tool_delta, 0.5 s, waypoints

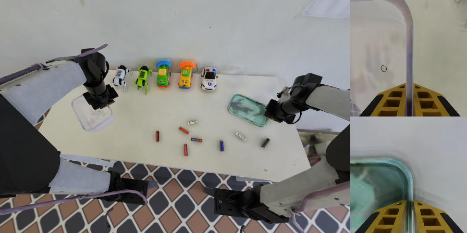R 418 548 263, 13 97 22, 85 0 -53, 7. L -313 464 293, -30 94 14, 76 15 63, 2. Camera 563, -3 90 44, 100 3 0

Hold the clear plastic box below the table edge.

R500500500500500500493 L490506488496503507498
